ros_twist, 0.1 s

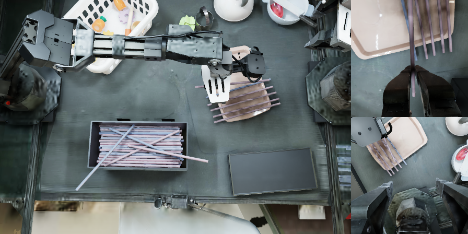R 54 -279 278, 10 34 -94, 96 -27 0, 62. L -4 -88 91, 1 -11 -99, -100 -9 1, 2. Camera -250 -8 838, 21 3 -98, 1 -100 -3

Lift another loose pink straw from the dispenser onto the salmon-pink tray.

right_twist: {linear: {x: 0.000, y: 0.000, z: 0.000}, angular: {x: 0.00, y: 0.00, z: 0.00}}
right_gripper: {position: 0.062}
left_twist: {linear: {x: 0.026, y: -0.022, z: -0.053}, angular: {x: 0.07, y: -0.02, z: 0.13}}
left_gripper: {position: 0.000}
